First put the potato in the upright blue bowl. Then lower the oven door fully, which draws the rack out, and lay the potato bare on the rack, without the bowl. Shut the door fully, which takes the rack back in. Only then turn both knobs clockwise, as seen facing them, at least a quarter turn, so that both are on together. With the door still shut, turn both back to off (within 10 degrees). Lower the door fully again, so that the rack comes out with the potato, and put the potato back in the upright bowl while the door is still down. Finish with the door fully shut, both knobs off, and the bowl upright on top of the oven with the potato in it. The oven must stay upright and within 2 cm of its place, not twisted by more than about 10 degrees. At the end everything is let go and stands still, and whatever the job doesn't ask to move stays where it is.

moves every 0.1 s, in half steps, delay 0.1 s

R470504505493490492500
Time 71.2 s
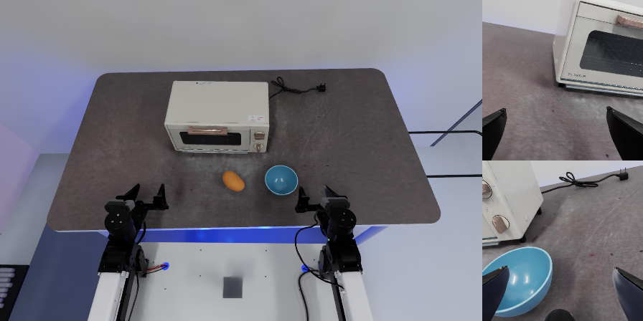C560 R565701341481524595596526512089 L430699344515521597597479489088

R442508513486480484500
R430496518486476479500
R434472524494478481500
R430470527493476483500
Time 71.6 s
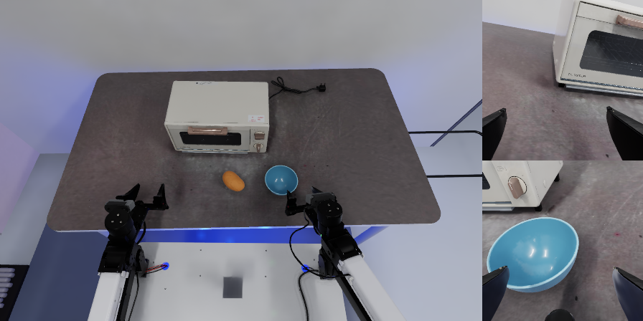C560 R552706342470542586595517525089 L430699344515521597597479489088

R428478526490476484500
R426480525490476484500
R426484525490476484500
R426486527489474483500
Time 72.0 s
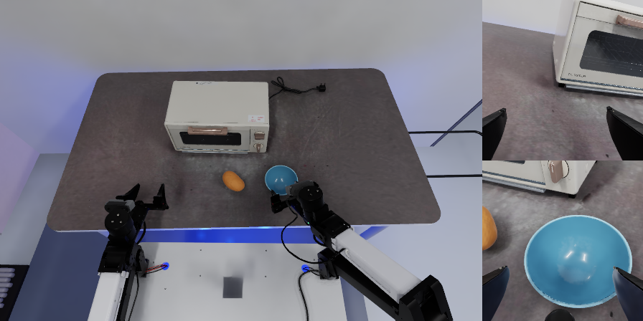C560 R540707344463554576592510538089 L430699344515521597597479489088

R425488524487474482500
R422492521485474481500
R422494521484472483500
R423496519482472482500
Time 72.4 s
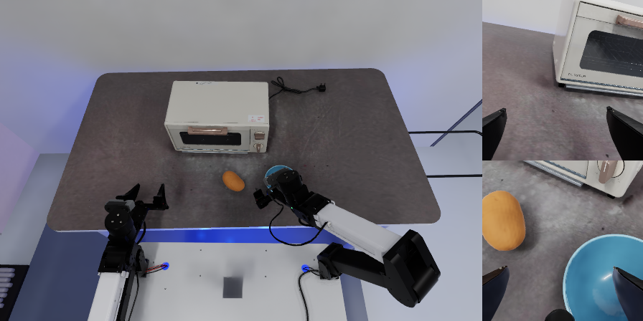C560 R525708348459569560584502554089 L430699344515521597597479489088

R423496519482472482500
R451496513490484488500
R459498510491486491500
R452496514489484490500
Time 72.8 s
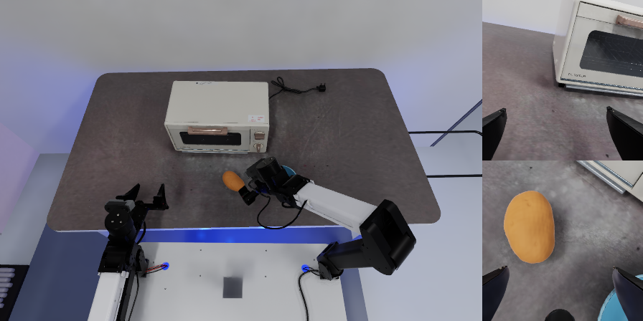C560 R515709350459578548576500564089 L430699344515521597597479489088

R447494516489482490500
R468494510494488495500
R474494507496492495500
R470494510496492495500
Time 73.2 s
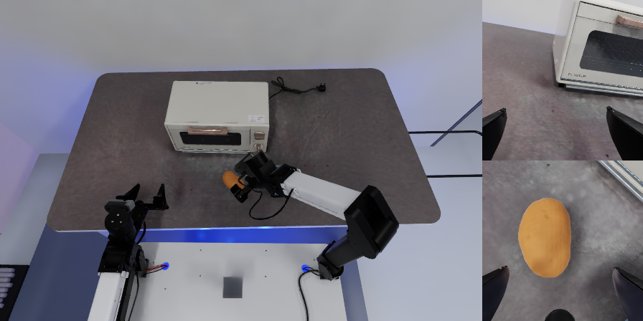C560 R509709351461583540571500571089 L430699344515521597597479489088

R469492511496492495500
R475494510495492497500
R478494509496492498500
R478494509496494498500
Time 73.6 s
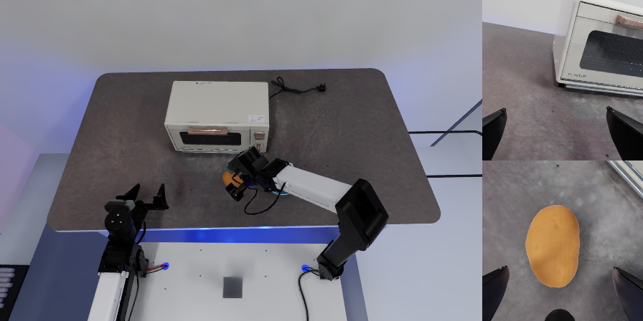C560 R505710352462586535567499574089 L430699344515521597597479489088

R477494511496494498500
R475494510496494498500
R483492507
R488492505
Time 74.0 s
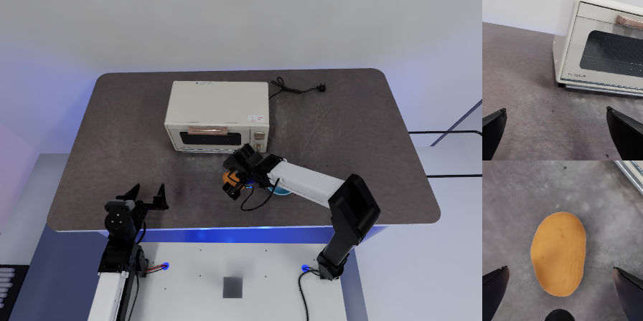C560 R502710353463588531565500576089 L430699344515521597597479489088

R492492507
R489492508
R489492508
R491490509
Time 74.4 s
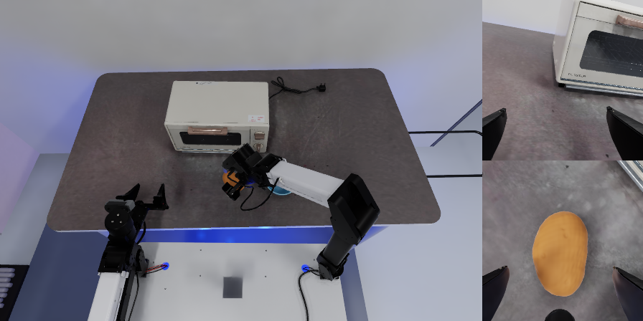C560 R502710353463588531564500577089 L430699344515521597597479489088

R493494505
R496498503
hold
hold
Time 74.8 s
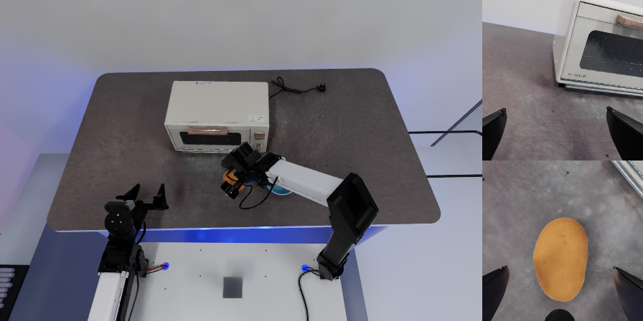C560 R501709353463587531564500577089 L430699344515521597597479489088

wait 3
R495522504
R491538509
R489544508500502500500
R493526505
R495520506
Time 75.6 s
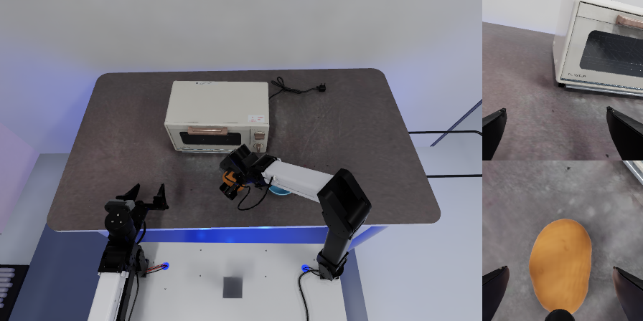C560 R499715355463588531564500577089 L430699344515521597597479489088

R495522504
R496524503
R499520502
R498518504
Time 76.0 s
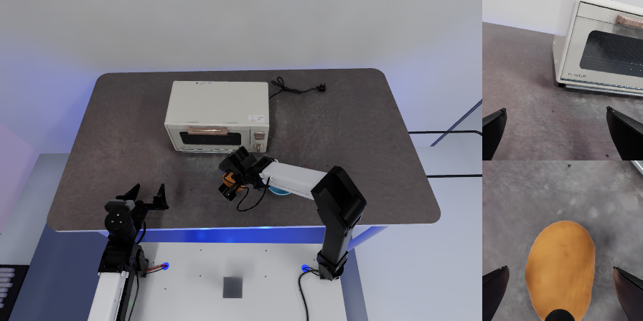C560 R498718356463587531564500577089 L430699344515521597597479489088

R499518502
R499518502
R497518501
R499512502
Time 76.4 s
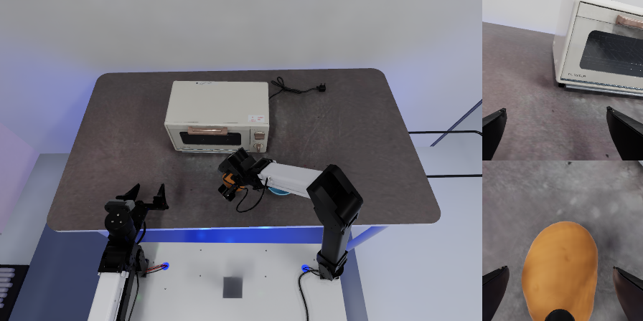C560 R497721356462587531564500577089 L430699344515521597597479489088

R500508500500502500460
R501504498500502500460
R503504499500502500460
R503504499500502500460
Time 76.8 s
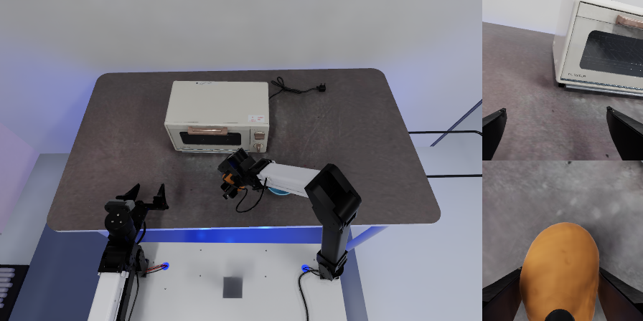C560 R497722356462587531564500577059 L430699344515521597597479489088

R503504499500502500460
R503504499501502498460
hold
hold
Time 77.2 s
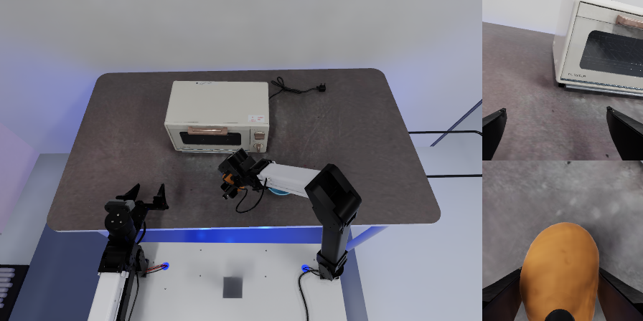C560 R497722356462587532565500576058 L430699344515521597597479489088

hold
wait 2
R511460497
R520418497498504499490
R541416499500508500490
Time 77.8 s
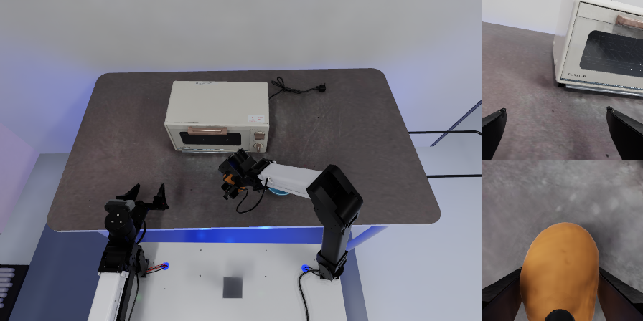C560 R499719355464588531565500576058 L430699344515521597597479489088

R558436501502510501490
R570462495496512498490
R573472493496512498490
R571472494498510499490
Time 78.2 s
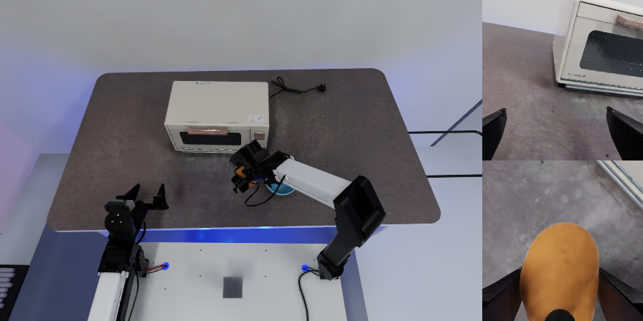C560 R510708355467588534571500571058 L430699344515521597597479489088

R571474494498510499490
R571476494498510499490
R573480494498510499490
R566484493498508499490
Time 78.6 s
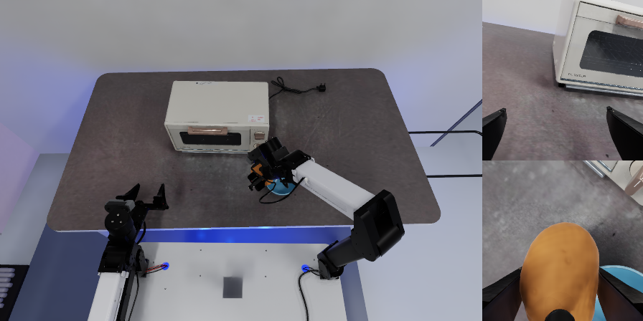C560 R526704354472589536578500562058 L430699344515521597597479489088

R543486495
R533488497499502502490
R531488496499502502490
R533488497500504500490
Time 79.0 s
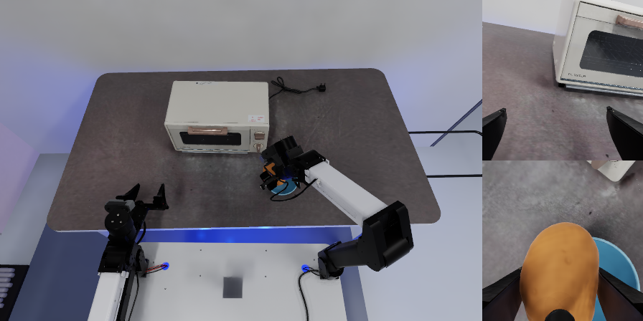C560 R534703354474590536581500559058 L430699344515521597597479489088

R526488498
R519490498502500501490
R514490498
R513490497501500503490
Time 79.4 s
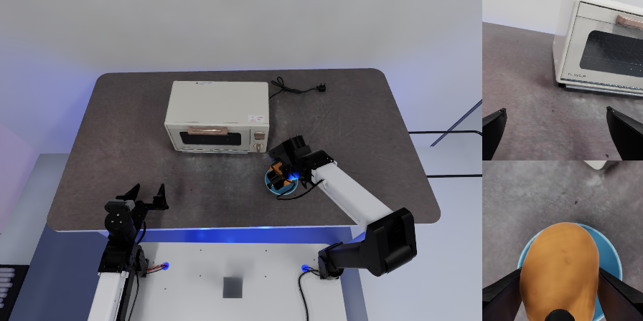C560 R539703354475590536582500557058 L430699344515521597597479489088

R513490497
R513490497501500503490
R512490499502500501490
R505490498
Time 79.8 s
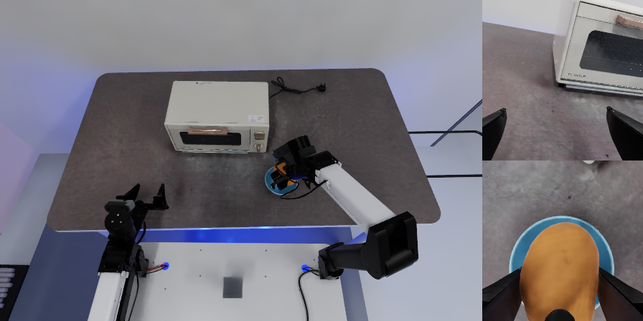C560 R542702353476590536583500556058 L430699344515521597597479489088

R501492498
R500492500
R500492500
R500490500
R497490501
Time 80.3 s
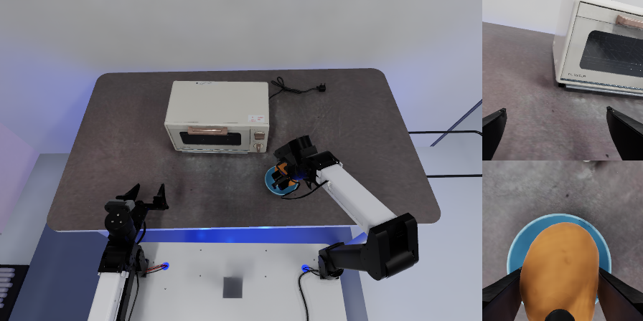C560 R543702353476590536583500556058 L430699344515521597597479489088

R497492501
R497494501
R499494502
R499496502
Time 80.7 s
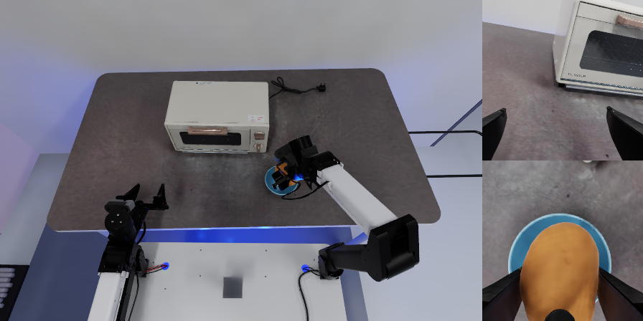C560 R543702353475590536583500556058 L430699344515521597597479489088

hold
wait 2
R495530504
R493558510
R494552508
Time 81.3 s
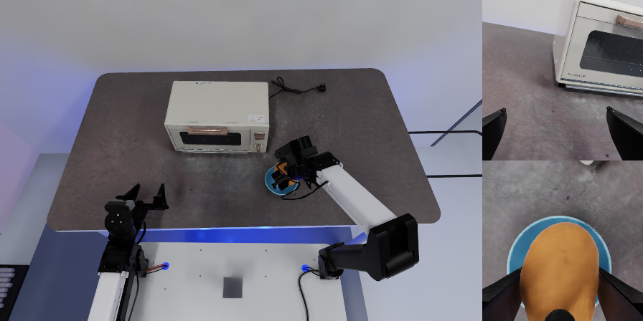C560 R542704353475590537583500556058 L430699344515521597597479489088

R496546507
R496552507
R499548502
R499528502
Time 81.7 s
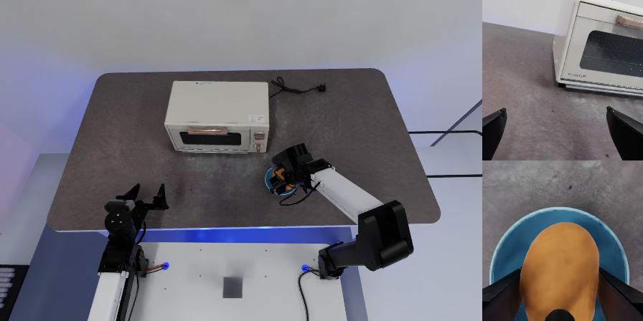C560 R542714354475590536583500556058 L430699344515521597597479489088

R498512504502500501514
R499508502500500500512
R500506500500500500509
R501506498
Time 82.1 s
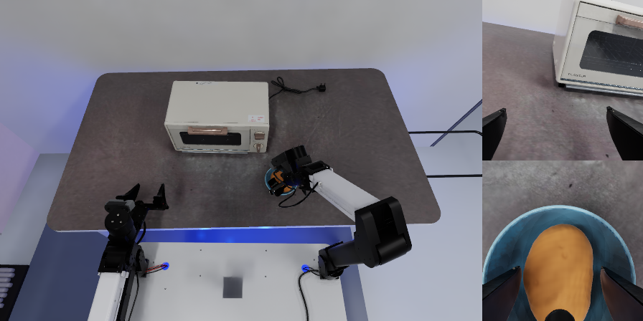C560 R542716355475590537583500556068 L430699344515521597597479489088

R501506498
R502506496
R502460496
R503418495
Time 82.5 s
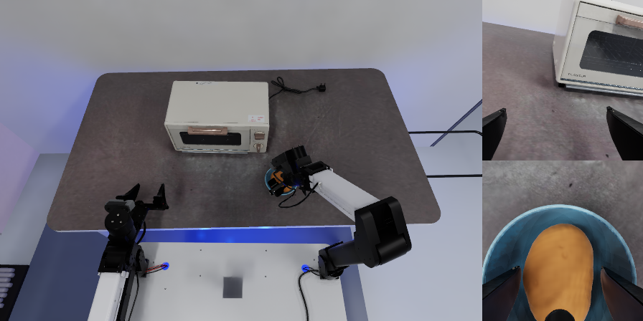C560 R542716354475590537583500556068 L430699344515521597597479489088

R518432505503502513500
R537476508502502523500
R528502503498500517500
R519498507503498517462
